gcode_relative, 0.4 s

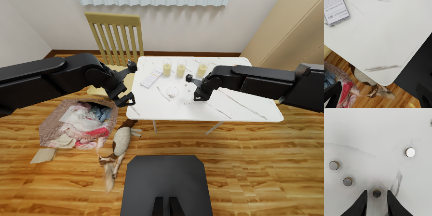R 540 -159 19, 11 19 -98, 87 -50 0, 25. L 484 171 121, 19 -28 -94, -82 -57 0, 99. Base. Camera 218 24 468, 50 0 -87, 0 -100 0

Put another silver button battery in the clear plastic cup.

T1 G91 G1 X0.2 Y0.3 Z-6.6 A-0.1 B0.1 C0.0 S25.5
T2 G91 G1 X0.0 Y0.0 Z0.0 A0.0 B0.0 C0.0 S99.4
